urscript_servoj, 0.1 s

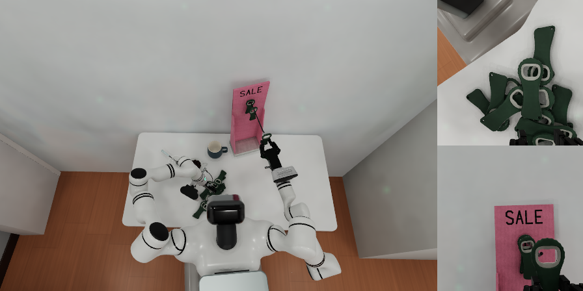R joints -21 106 -111 -123 -21 5 43, 421 -199 393, 97 24 1, 24 -97 -1, 29. L joints -62 -89 -29 -77 -85 54 -23, 305 64 100, -3 -27 -96, 55 80 -24, 40. Camera -107 21 1411, 46 0 -89, -3 -100 -1
servoj([-0.3711, 1.8540, -1.9435, -2.1547, -0.3673, 0.0939, 0.7458]) # right
rq_move(135) # right
servoj([-1.0772, -1.5484, -0.5058, -1.3432, -1.4821, 0.9339, -0.3947]) # left
rq_move(91) # left

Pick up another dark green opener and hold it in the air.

servoj([-0.3708, 1.8551, -1.9449, -2.1580, -0.3701, 0.0972, 0.7431]) # right
rq_move(255) # right
servoj([-1.0812, -1.5708, -0.4960, -1.3193, -1.4693, 0.9279, -0.3697]) # left
rq_move(93) # left
